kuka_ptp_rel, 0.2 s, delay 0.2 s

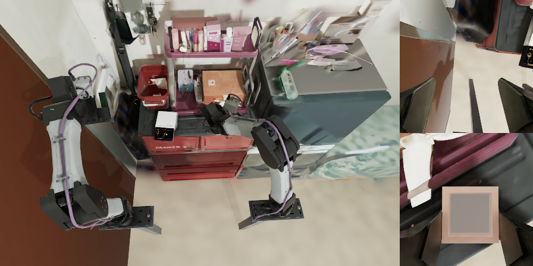R joints 35 116 70 -16 46 54, 412 -139 19, 68 -41 -61, -51 -86 0, 70. L joints 16 79 82 -54 7 9, 327 380 234, 63 6 -78, 9 -100 0, 86. Camera -122 24 923, 47 -3 -88, -5 -100 1

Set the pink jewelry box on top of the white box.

R: PTP_REL {A1 2.77, A2 -3.16, A3 1.36, A4 -1.48, A5 0.56, A6 0.93}
R: GRIP(55.7)
L: GRIP(86.6)
